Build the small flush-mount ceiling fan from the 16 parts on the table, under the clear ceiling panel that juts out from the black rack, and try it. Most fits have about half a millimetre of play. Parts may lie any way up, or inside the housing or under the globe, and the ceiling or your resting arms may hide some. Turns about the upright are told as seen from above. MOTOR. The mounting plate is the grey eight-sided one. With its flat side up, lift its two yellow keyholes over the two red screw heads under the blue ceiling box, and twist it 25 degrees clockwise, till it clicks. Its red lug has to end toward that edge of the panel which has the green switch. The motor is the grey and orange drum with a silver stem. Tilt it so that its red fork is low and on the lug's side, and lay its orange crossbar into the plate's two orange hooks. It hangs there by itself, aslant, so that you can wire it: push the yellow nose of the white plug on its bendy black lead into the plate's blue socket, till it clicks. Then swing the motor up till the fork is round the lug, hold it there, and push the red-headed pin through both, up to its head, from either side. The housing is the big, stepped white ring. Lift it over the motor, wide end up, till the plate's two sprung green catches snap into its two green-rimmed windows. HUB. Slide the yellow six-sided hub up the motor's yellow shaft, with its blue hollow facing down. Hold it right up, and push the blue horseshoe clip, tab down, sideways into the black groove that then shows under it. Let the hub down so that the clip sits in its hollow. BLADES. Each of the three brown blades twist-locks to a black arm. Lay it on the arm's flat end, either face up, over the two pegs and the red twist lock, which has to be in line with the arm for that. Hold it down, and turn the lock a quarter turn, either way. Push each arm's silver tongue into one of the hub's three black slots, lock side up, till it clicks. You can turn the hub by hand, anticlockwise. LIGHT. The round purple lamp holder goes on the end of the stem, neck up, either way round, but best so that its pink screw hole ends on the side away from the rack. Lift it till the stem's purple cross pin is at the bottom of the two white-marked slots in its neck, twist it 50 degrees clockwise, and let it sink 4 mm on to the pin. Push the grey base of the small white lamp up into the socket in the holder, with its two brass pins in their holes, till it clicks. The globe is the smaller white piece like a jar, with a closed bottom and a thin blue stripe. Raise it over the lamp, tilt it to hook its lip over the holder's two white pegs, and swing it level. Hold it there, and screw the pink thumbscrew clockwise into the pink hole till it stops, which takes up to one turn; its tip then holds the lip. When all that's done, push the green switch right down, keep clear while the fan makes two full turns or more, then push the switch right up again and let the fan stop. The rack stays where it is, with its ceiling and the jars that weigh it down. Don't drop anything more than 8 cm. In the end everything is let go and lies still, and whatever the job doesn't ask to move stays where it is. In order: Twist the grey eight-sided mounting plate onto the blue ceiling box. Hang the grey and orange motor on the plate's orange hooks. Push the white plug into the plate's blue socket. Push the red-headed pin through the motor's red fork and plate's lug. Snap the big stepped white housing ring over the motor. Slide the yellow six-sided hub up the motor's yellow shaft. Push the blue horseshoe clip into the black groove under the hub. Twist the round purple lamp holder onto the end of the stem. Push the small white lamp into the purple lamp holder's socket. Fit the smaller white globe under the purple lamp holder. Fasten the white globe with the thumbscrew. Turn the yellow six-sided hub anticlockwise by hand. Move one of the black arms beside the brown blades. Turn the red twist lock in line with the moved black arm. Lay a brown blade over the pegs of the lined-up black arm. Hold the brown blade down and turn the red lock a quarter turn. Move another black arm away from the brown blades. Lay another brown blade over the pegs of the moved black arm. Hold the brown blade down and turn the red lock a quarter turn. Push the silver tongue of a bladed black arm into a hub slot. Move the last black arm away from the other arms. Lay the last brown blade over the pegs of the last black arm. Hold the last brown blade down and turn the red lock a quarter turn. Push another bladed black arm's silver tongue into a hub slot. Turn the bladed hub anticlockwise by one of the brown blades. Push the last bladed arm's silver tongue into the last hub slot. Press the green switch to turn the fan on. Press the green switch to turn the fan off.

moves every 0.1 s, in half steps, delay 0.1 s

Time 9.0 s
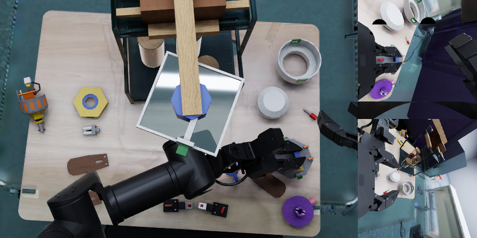C579 R588745304456558569590533529083e592716184 L580783283579560513527484405018e455719240

R468458457489494521500 L474476495479494487490
R464460456487494523500 L472476493477494485490
R464458466491494522500 L472480497479496485490
R462460466491494522500 L472480497479496485490
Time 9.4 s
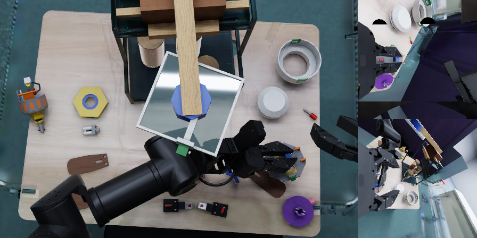C579 R580737295444556561581550530083e595716184 L575780281584554507528468410018e448719239

R458460462489494525500 L470478497477494485490
R470466461489494521500 L472480499479494487490
R464466456485494525500e559468477 L472478501479494485490
R460466454483494525500e549472482 L468476501477494483490
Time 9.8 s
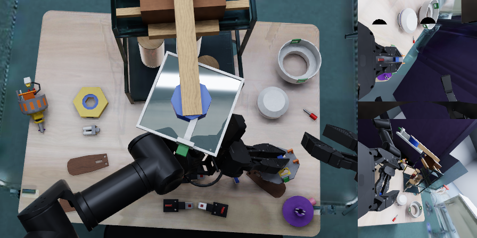C579 R571729288432549555571564530083e601714184 L569776279589546501526451417018e443719236

R464474462485494523500 L468482503479494487490
R462478466485492523500 L468480501479494487490
R452474462485490525500e549462474 L468476499477494485490
R459480468487492521500e555454466 L468484501479494487490
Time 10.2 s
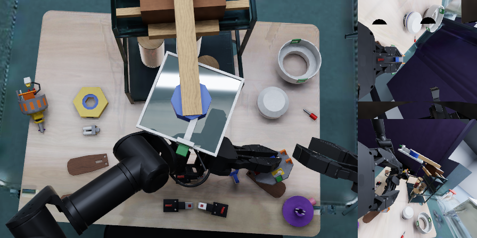C579 R562722281422541546557578526083e608709181 L563771278593536498523436427018e438719233

R454488462483490519500 L468482501479494487490
R444480460481488523500 L464480502475494483490
R457484468485490519500e538464488 L468484503479496487490
R455484470485490521500e540464492 L466486503479494487490
